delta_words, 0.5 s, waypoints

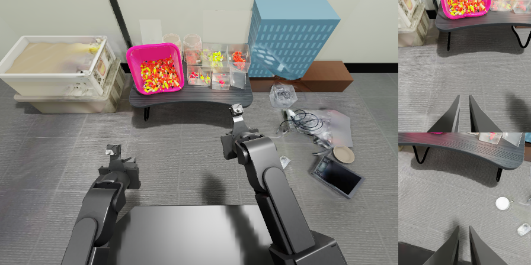R 99 488 261, -17 77 62, 97 0 26, 12. L -209 525 199, 3 59 80, 100 0 -4, 12. Base. Camera 656, 0 87 50, 100 0 0

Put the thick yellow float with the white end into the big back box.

R right 0 close 1 L tipaway 0 open 1 B524504500
